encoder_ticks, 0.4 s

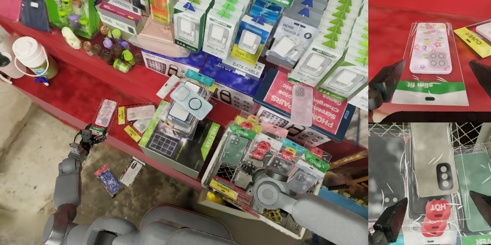R joints -109 -38 81 137 -13 3 -67, 368 -158 395, 40 -1 -92, 3 100 0, 88. L joints 74 -48 -36 -51 -40 -15 29, 420 634 49, 89 4 -45, 4 -100 0, 88. Camera 137 60 1392, 31 9 -95, 29 -96 0
810,1621,2973,3609,1905,2077,1289,88,2887,1500,1633,1464,1596,1877,2374,88

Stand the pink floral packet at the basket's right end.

810,1621,2973,3609,1905,2077,1289,88,2802,1493,1669,1577,1612,1842,2420,88
